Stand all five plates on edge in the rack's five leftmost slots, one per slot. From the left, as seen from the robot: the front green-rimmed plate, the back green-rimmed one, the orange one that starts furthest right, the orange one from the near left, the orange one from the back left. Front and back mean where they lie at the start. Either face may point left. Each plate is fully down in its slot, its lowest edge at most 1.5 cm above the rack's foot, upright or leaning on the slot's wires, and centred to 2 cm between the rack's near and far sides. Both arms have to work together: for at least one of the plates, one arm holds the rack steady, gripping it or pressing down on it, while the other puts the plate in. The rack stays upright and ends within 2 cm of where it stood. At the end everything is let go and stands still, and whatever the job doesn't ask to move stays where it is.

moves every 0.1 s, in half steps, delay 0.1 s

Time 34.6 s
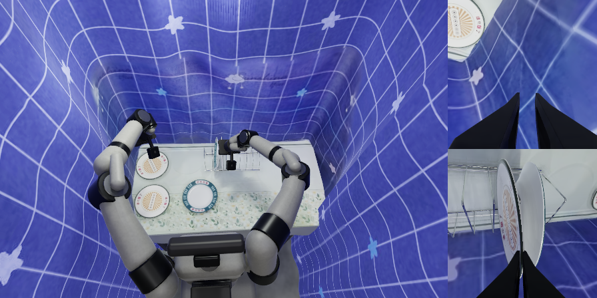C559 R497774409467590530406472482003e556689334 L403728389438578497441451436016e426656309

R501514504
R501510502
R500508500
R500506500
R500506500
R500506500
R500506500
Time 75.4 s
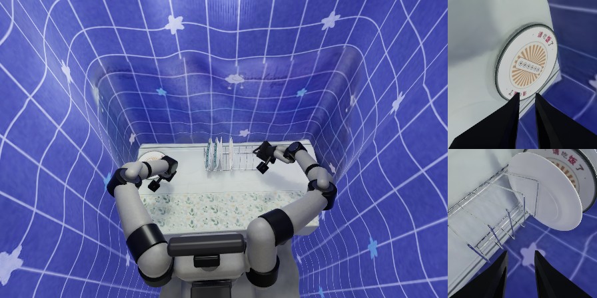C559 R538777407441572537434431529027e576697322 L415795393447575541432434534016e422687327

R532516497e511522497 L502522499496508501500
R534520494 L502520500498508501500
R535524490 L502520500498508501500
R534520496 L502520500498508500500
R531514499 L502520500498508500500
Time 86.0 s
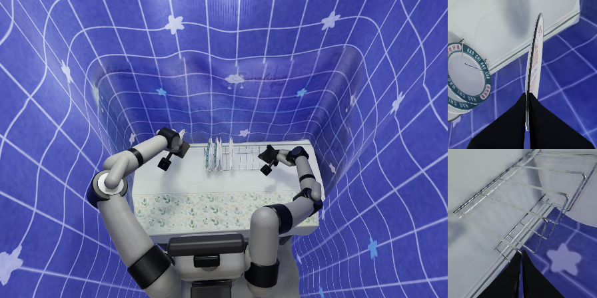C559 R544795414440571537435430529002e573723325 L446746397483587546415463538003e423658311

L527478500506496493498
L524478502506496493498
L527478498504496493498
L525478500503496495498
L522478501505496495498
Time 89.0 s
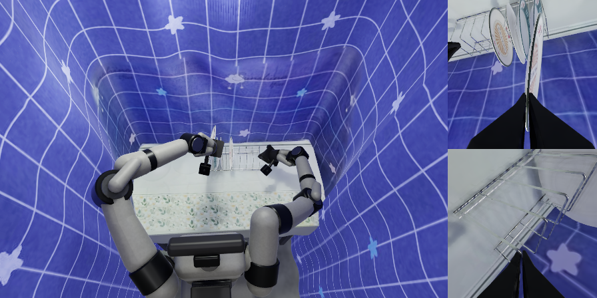C559 R544795414440571537435430529002e573723325 L487733389505586551402493521003e429652309

L530490495503496495498
L532490495503496495498
L532490493503498495498
L532488495504498493498
L530490495504496493498
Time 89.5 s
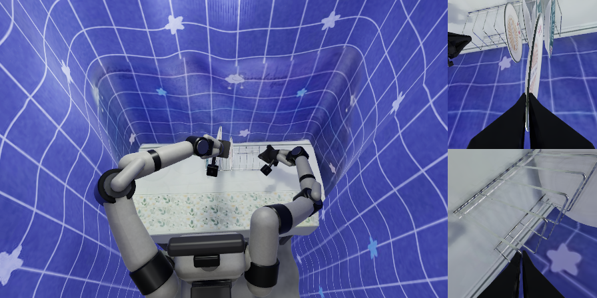C559 R544795414440571537435430529002e573723325 L494733388509585552402499518003e431652310

L530490495503496495498
L528492494501496494498
L530492495501496494498
L528496496503496495498
L530500493503498495498
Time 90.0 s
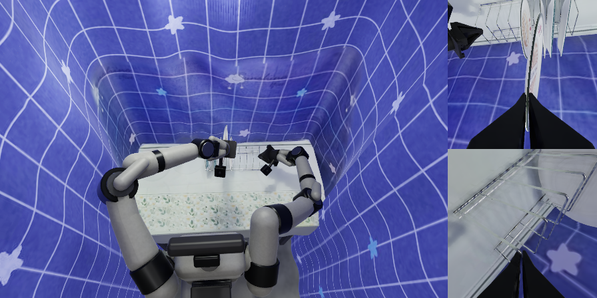C559 R544795414440571537435430529002e573723325 L501731387512583554401504515003e432652310

L529500492501498494498
L526498494501496494498
L523496497501496494498
L522498495
L519498496501498496498
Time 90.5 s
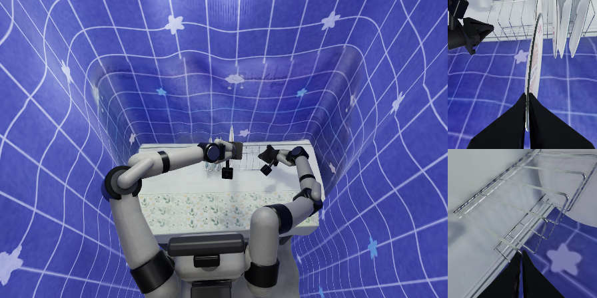C559 R544795414440571537435430529002e573723325 L507732386515582556401509513003e434653312

L517498496
L513498497501498496498
L513500499
L512502501501498496498
L513502499
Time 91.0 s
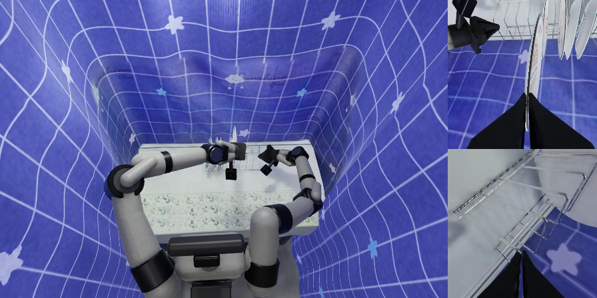C559 R544795414440571537435430529002e573723325 L511732386516581556401511512003e435654313

L510500500501498496498
L510500500
L508502500
L508500500500498498498
L508500500
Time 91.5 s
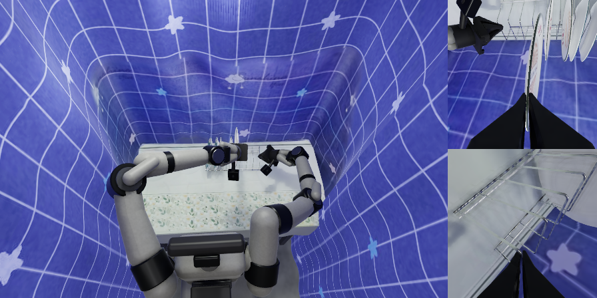C559 R544795414440571537435430529002e573723325 L513733386517581556402513512003e436654315

L508500500501498496498
L508502502
L508502502501498496498
L508502500
L508500500
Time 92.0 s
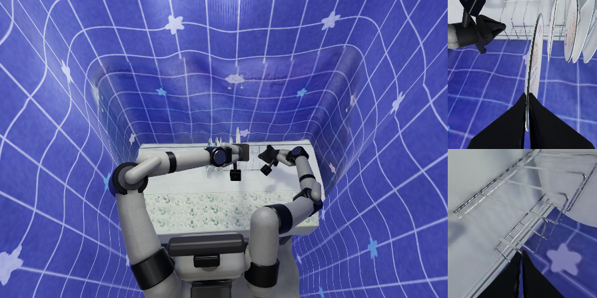C559 R544795414440571537435430529002e573723325 L514734386518580557402515510003e437655316

L508502500500498498498
L506500501
hold
hold
hold
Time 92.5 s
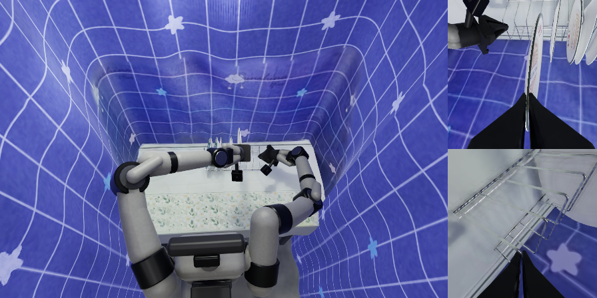C559 R544795414440571537435430529002e573723325 L516735386519580557402516510003e437656317

hold
L498504510492498498498
L493510519484496498498
L488514524482496498498
L491522519490498500498
L499528512
L502530511
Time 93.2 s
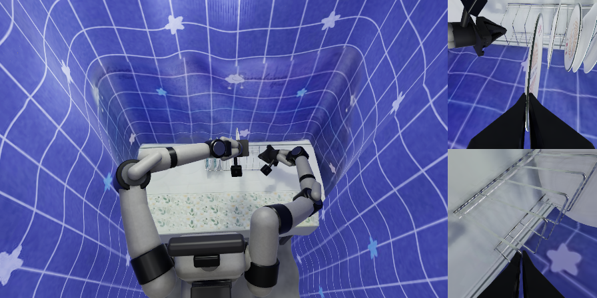C559 R544795414440571537435430529002e573723325 L515738390519585550402519506003e437659320

L497530514
L494530515
L498520508
L500516510
L499520514
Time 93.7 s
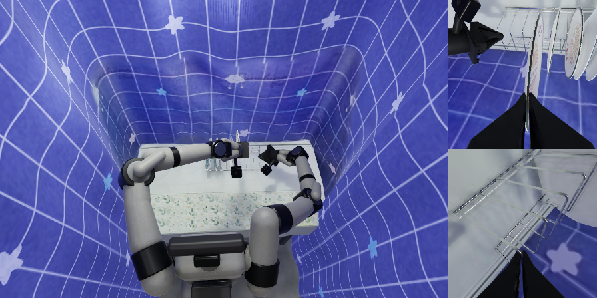C559 R544795414440571537435430529002e573723325 L515744392519585548402518506003e439663323

L498528518
L498532516
L501530515
L498518510
L498518510
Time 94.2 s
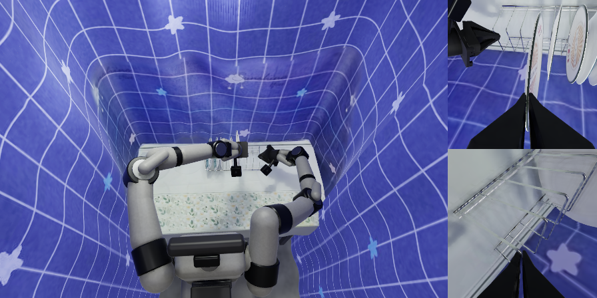C559 R544795414440571537435430529002e573723325 L515750395519585549402518506003e440667326

L499522514
L498530516
L499532512
L499528514
L500516510
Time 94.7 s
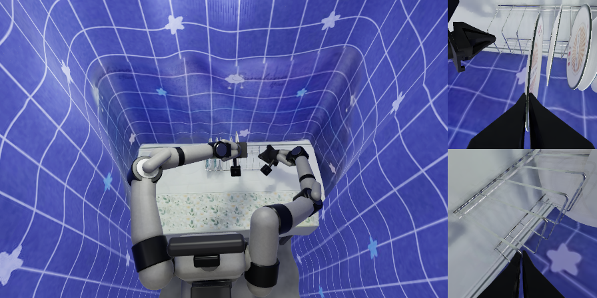C559 R544795414440571537435430529002e573723325 L515756398519585549402518506003e441671329

L498518510
L499524512
L499532514
L499532512
L499528512
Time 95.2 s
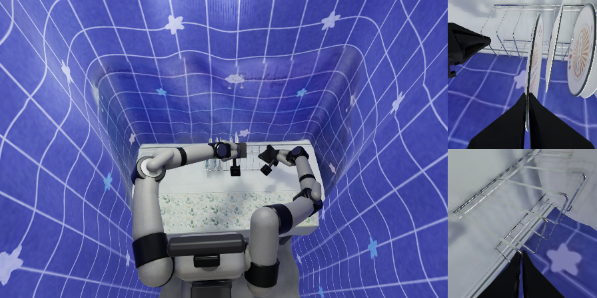C559 R544795414440571537435430529002e573723325 L515761401519585549402518506003e443675331

L500518508
L498520508
L500522510
L500528510
L500526508
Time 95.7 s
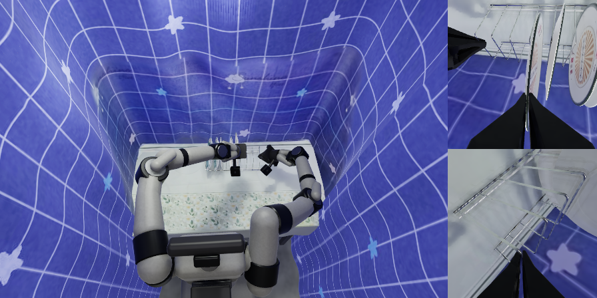C559 R544795414440571537435430529002e573723325 L515766403519585549402518506003e444679333

L502522507
L501520506
L499516506
L499516504
L501514504
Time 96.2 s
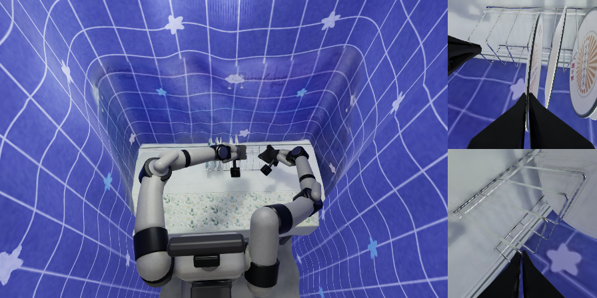C559 R544795414440571537435430529002e573723325 L515771404519585549402518506003e446683334

L500516502e512504501
L499514504
L499510504
L503504505
L501508502
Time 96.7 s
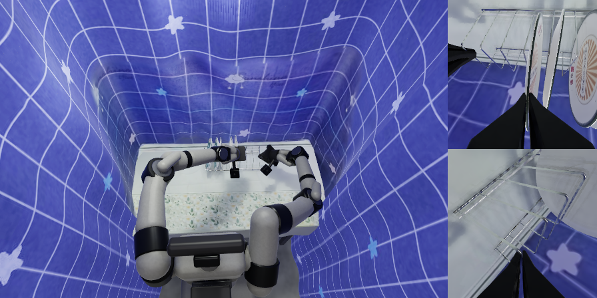C559 R544795414440571537435430529002e573723325 L515775405518585549402518506003e447684335

L501508502
L499508504
L499508504
L499508504
L499508504
